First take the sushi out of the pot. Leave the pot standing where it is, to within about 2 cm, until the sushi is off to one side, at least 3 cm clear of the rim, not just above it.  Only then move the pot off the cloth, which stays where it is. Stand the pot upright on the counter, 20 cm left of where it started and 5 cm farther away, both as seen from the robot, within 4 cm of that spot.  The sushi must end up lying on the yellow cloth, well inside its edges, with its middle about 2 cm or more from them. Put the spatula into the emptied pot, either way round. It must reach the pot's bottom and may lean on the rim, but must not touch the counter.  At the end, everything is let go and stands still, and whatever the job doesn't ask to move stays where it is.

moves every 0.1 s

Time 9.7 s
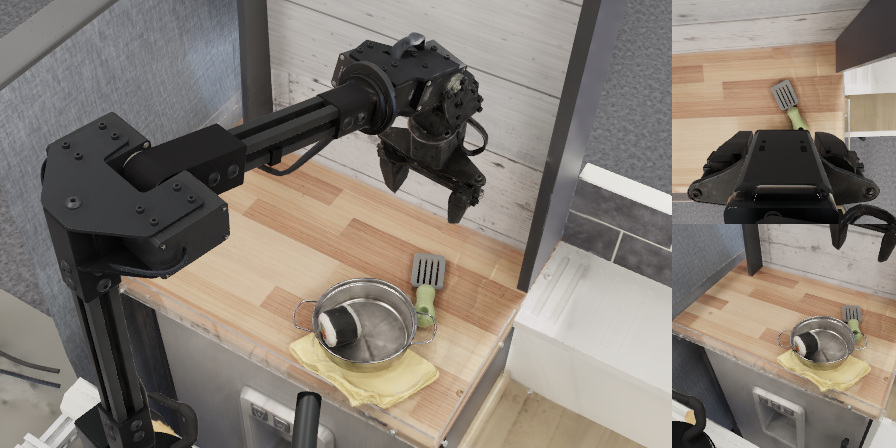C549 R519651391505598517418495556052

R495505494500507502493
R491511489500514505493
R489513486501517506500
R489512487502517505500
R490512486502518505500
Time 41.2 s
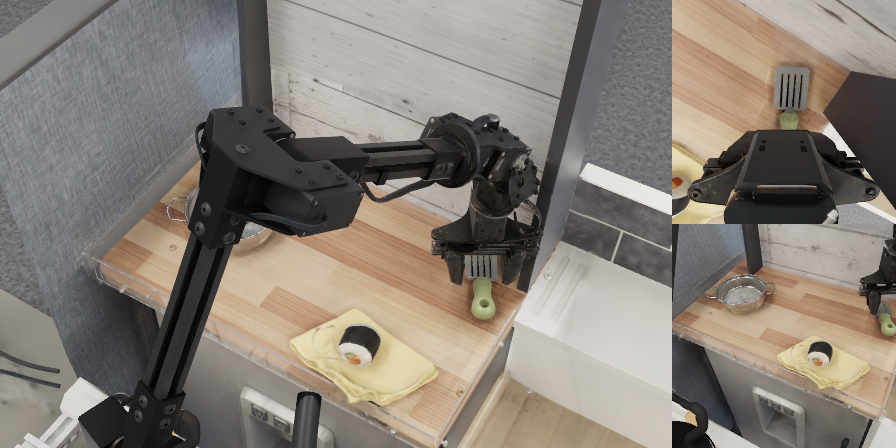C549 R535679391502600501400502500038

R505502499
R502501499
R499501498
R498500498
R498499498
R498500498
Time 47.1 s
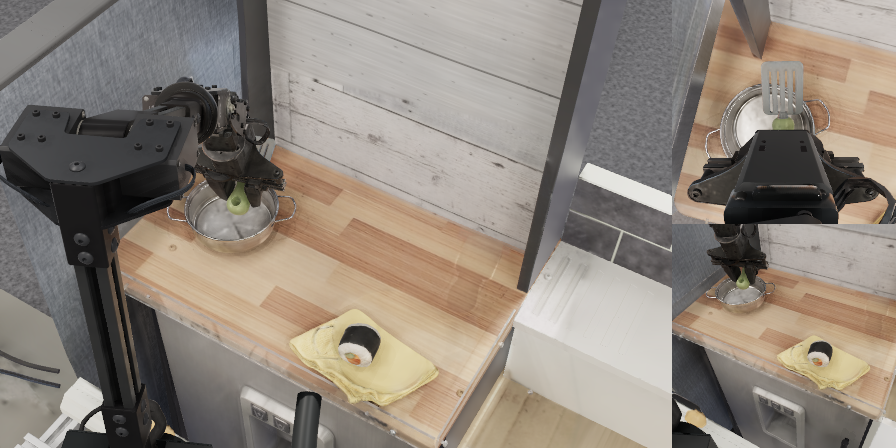C549 R475675414509595530404500529021

R487518503
R488517501501498499490
R492511500
R495510499
R496510500
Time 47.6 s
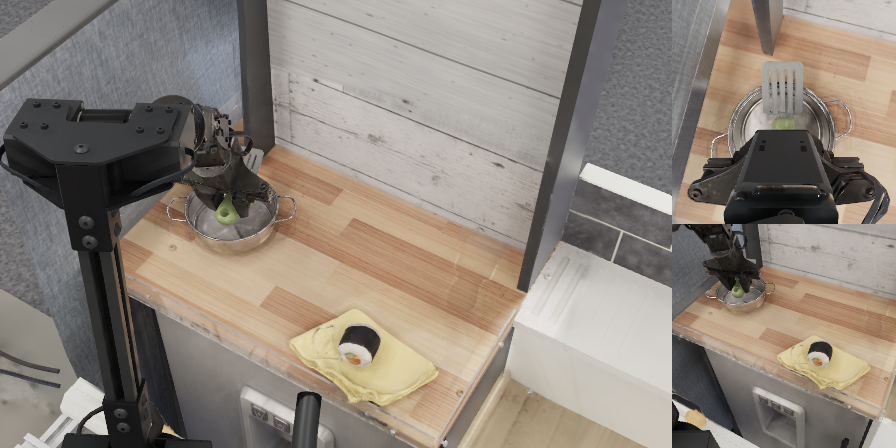C549 R472680415510594531404501529021

R497512499
R497510499
R497511498
R497510499
R497508499
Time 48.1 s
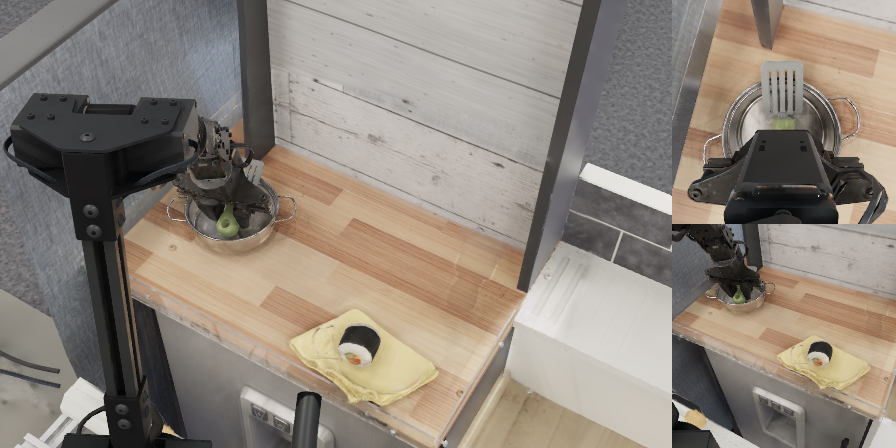C549 R472684415510594531404501529021

R497504499501499501514
R498502499501499500512
R498503499500499500509
R497502500
R497502499
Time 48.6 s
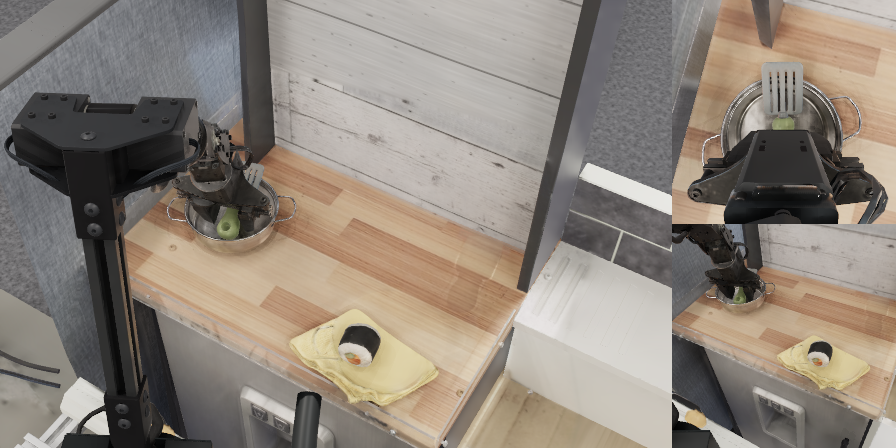C549 R472685415510594532404501528032

R497502499
hold
hold
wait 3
R498482494
R497464488
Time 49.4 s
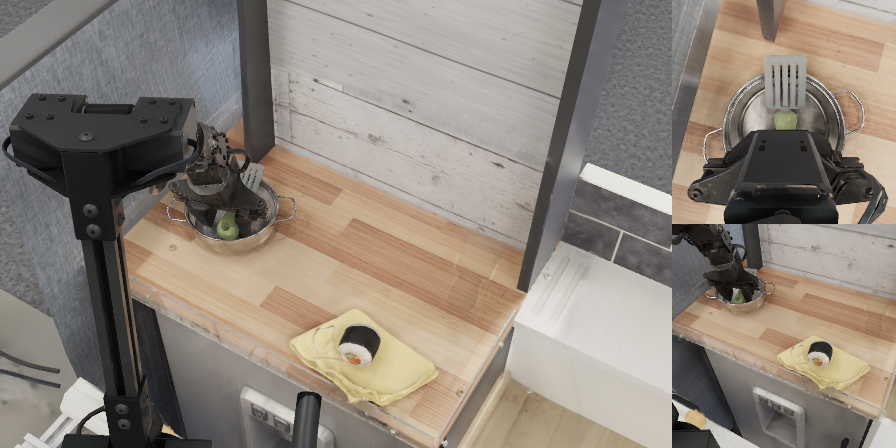C549 R471683413510595530404501528032

R503448491501501500519
R509440498503500500519
R517444493502501500511
R523446487502502501500
R518467490502503501500
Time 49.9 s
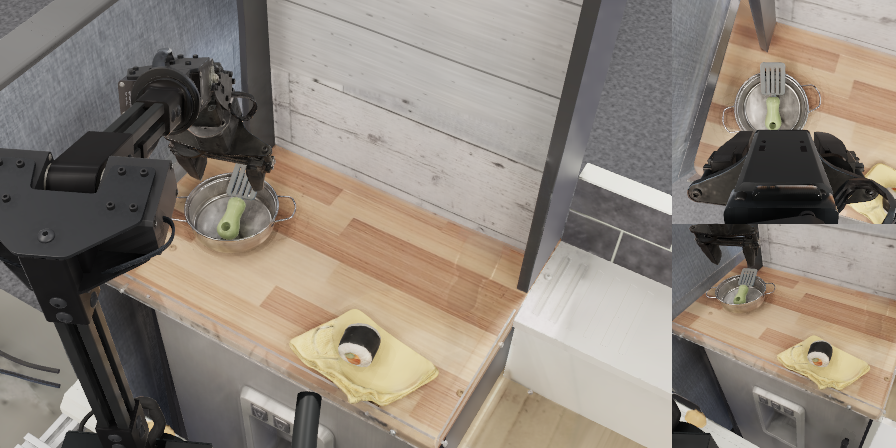C549 R475660408509595530404501526050

R510484497502503500500
R504495499
R503497499
R504497499
R504497499
